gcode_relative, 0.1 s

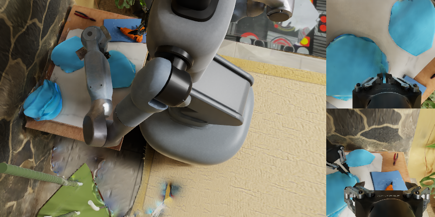R 300 -199 467, 81 13 -57, 14 -99 -3, 103. L 375 -43 403, 14 -24 -96, 76 -60 26, 9. Camera -81 477 1690, 9 -26 -96, -95 -31 0

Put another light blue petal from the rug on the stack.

T2 G91 G1 X2.8 Y-2.7 Z-2.9 A0.4 B0.2 C0.1 S0.0
